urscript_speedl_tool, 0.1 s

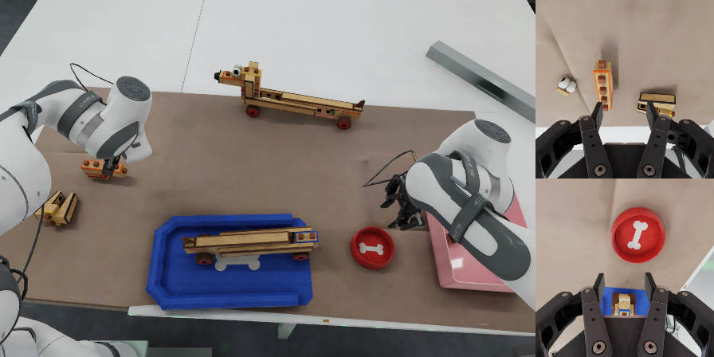R 332 804 370, -23 97 -4, 16 -1 -99, 55. L -426 813 530, -47 88 4, -8 0 -100, 58. Camera 975, 2 86 51, 100 -2 0

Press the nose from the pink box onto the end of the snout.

speedl(in_tool([0.141, 0.013, -0.032, -0.02, 0.00, -0.07]), a=5) # right
rq_move(93) # right
speedl(in_tool([-0.060, -0.072, 0.099, 0.02, -0.16, 0.04]), a=5) # left
rq_move(85) # left
